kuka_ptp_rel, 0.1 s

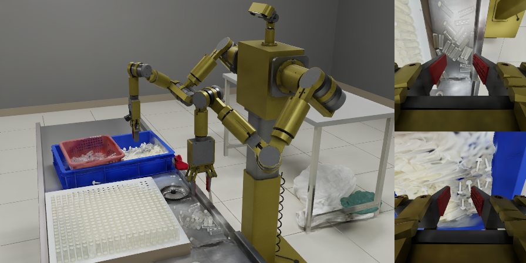R joints -45 91 -120 79 23 -117 -144, 545 -328 126, 2 1 -100, -2 -100 -1, 39. L joints -129 -75 133 -108 -44 123 31, 443 339 144, 0 -1 -100, -100 -3 0, 50. Camera 941 1679 894, -32 -88 -34, -94 34 0

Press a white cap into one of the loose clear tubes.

R: PTP_REL {A1 -0.53, A2 -0.13, A3 -0.09, A4 -0.12, A5 -0.17, A6 0.57, A7 -0.13}
R: GRIP(40.4)
L: PTP_REL {A1 -1.41, A2 -0.22, A3 2.31, A4 1.82, A5 -0.83, A6 -1.78, A7 8.47}
L: GRIP(45.2)
